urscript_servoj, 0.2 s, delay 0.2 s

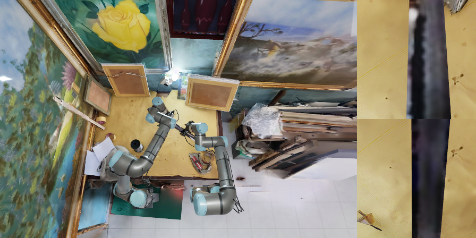R joints 89 -97 110 -122 -67 -48, 510 -68 297, 31 39 -87, -78 62 0, 70. L joints 62 -66 75 -95 -110 -79, 592 37 231, -21 -27 -94, -79 62 0, 33. Camera -1 -1 1759, 38 -2 -93, -5 -100 0
servoj([1.5614, -1.6914, 1.9153, -2.1350, -1.1672, -0.8405]) # right
rq_move(51) # right
servoj([1.0896, -1.1435, 1.3021, -1.6644, -1.9128, -1.3774]) # left
rq_move(160) # left

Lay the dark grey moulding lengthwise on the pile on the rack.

servoj([1.6189, -1.5656, 1.9754, -2.3399, -1.1765, -0.7872]) # right
rq_move(49) # right
rq_move(255) # left
